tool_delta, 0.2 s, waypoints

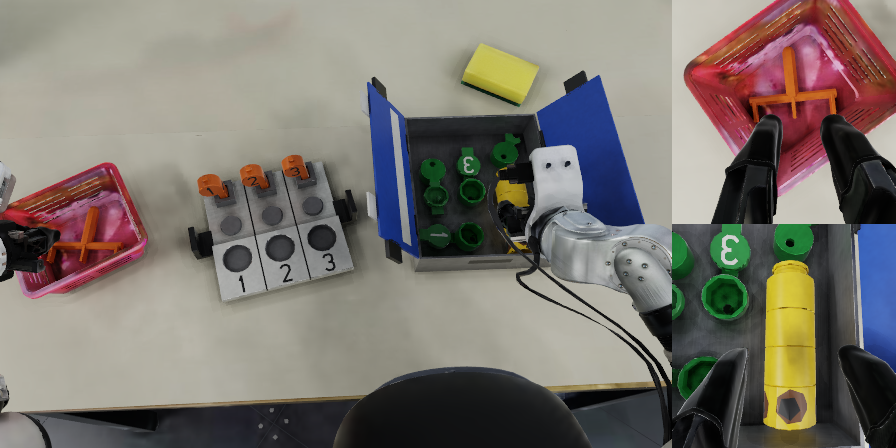R 240 607 297, 2 76 65, 100 -8 6, 53. L -341 555 240, 4 83 56, 99 3 -12, 20. Camera 682, 0 91 41, 100 0 0

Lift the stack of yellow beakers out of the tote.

R506500506498495499501 L500500500500500500501
